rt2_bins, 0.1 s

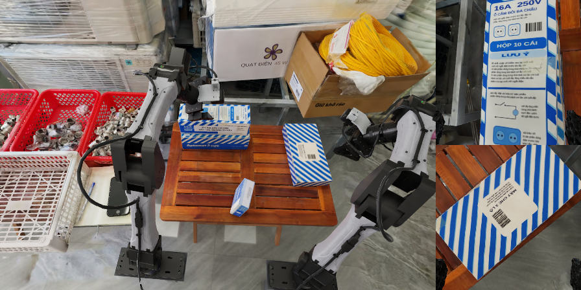R 389 -352 192, 29 43 -86, 81 -58 -1, 93. L 479 93 221, 31 -56 -77, -94 -7 -34, 93. Camera -81 39 867, 53 2 -85, 8 -100 2

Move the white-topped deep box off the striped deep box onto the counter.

0 128 128 128 128 128 128 0 128 128 128 128 128 128 1
